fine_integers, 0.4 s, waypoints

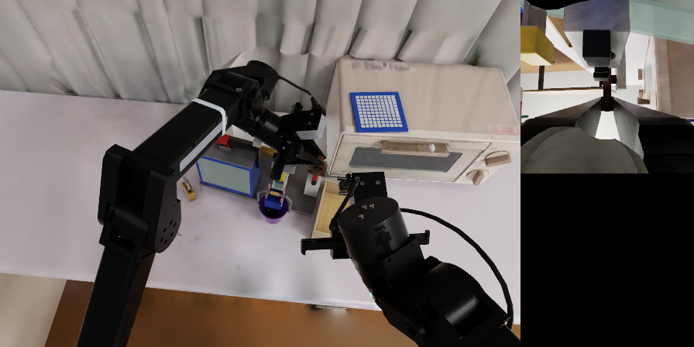R 270 -124 268, 69 8 -72, -12 99 0, 12. L 428 -88 187, -19 -84 -51, 97 -23 0, 13. Camera 38 2 822, 48 3 -87, 6 -100 0
26981,-12409,26809,-1372,23718,599,1234,42786,-8764,18722,18009,14260,-10194,1271

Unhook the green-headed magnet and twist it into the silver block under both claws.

26963,-12395,26793,-1379,23725,612,0,43106,-8585,18696,17996,14251,-10170,0
